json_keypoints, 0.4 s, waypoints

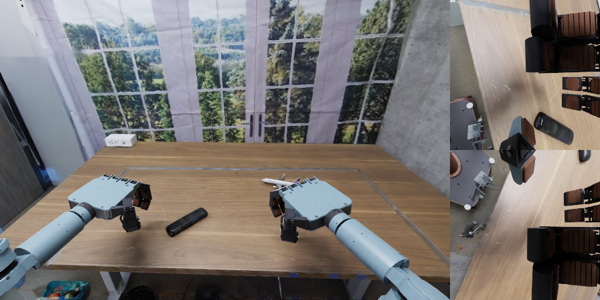R 431 -150 112, 0 0 -100, -100 8 0, 64, tips -74 -67 113, -88 -141 119, -66 -155 116, -14 -82 61, 5 -92 53. L 467 242 101, 0 -1 -100, 99 14 0, 62, tips -75 71 110, -84 142 115, -61 155 113, -12 82 61, 8 92 53. Base. Camera 50 0 526, 88 1 -47, 1 -100 0
{"right": {"points": [430.6, -149.6, 231.8, 472.4, -153.7, 111.9, 389.0, -146.7, 111.8], "thumb": [-74.1, -67.0, 113.0], "index": [-88.3, -141.1, 118.9], "middle": [-65.9, -154.8, 116.2], "ring": [-14.1, -81.5, 61.4], "little": [5.5, -91.7, 52.5]}, "left": {"points": [467.7, 243.2, 220.6, 508.0, 247.9, 100.5, 426.9, 236.2, 100.7], "thumb": [-74.9, 70.9, 110.1], "index": [-83.7, 142.3, 115.3], "middle": [-60.6, 154.9, 113.5], "ring": [-12.0, 82.4, 61.4], "little": [8.2, 91.7, 52.6]}, "base": [0.0, 0.0, 0.000]}

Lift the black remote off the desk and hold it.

{"right": {"points": [430.4, -149.5, 231.7, 473.2, -153.5, 111.7, 388.0, -146.5, 111.6], "thumb": [-74.0, -67.5, 112.6], "middle": [-65.5, -154.0, 116.2], "ring": [-14.1, -81.6, 61.6], "little": [5.5, -91.8, 52.7]}, "left": {"points": [467.5, 242.8, 220.0, 508.8, 248.1, 99.7, 424.7, 236.3, 100.3], "thumb": [-74.7, 71.4, 109.8], "index": [-83.4, 141.6, 115.2], "middle": [-60.4, 154.3, 113.5], "ring": [-12.0, 82.2, 61.0], "little": [8.2, 91.8, 52.8]}, "base": [8.0, 0.5, 0.000]}
